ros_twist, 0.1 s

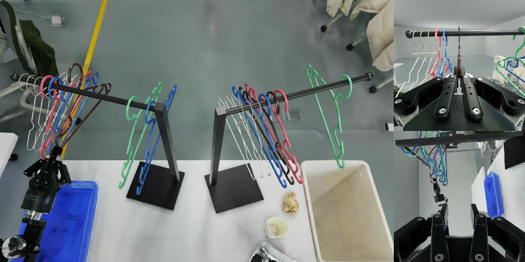R 224 -180 344, 50 87 -4, -8 0 -100, 39. L 481 381 506, 97 -18 17, -19 -98 -1, 6. Camera 159 -25 1223, 48 2 -88, 2 -100 -1

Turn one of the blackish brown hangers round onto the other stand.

right_twist: {linear: {x: 0.000, y: 0.000, z: 0.000}, angular: {x: 0.00, y: 0.00, z: 0.00}}
right_gripper: {position: 0.040}
left_twist: {linear: {x: -0.013, y: -0.014, z: -0.060}, angular: {x: 0.01, y: 0.29, z: -0.01}}
left_gripper: {position: 0.000}
